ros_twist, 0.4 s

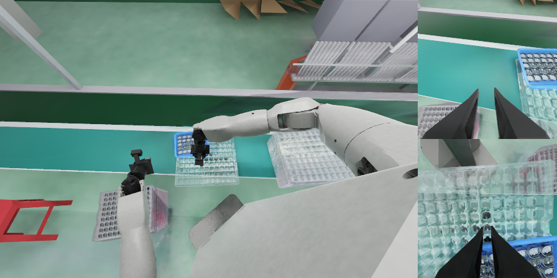R 438 -123 70, -27 21 -94, 63 77 0, 14. L 592 118 144, 65 -39 -65, -52 -86 0, 29. Base. Head -38 63. Camera 185 10 900, 35 -27 -89, -62 -78 -1

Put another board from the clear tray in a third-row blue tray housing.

right_twist: {linear: {x: -0.016, y: 0.007, z: -0.016}, angular: {x: 0.02, y: -0.02, z: -0.02}}
right_gripper: {position: 0.014}
left_twist: {linear: {x: 0.000, y: 0.000, z: 0.000}, angular: {x: 0.00, y: 0.00, z: 0.00}}
left_gripper: {position: 0.030}
cmd_vel: {linear: {x: 0.000, y: 0.000}, angular: {z: 0.000}}
head: {pan: 0.00, tilt: 0.00}
